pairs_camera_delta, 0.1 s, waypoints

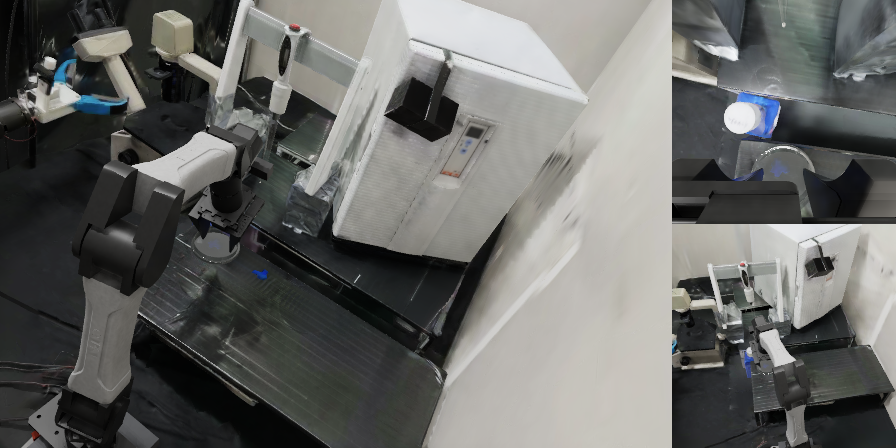R -236 34 924, -16 50 85, 90 42 -8, 59. Camera 699, 28 -72 -64

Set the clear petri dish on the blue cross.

position x=+6 y=-14 z=-13 rotation rx=+0.5 ry=-0.2 rz=+0.3 grip=+2
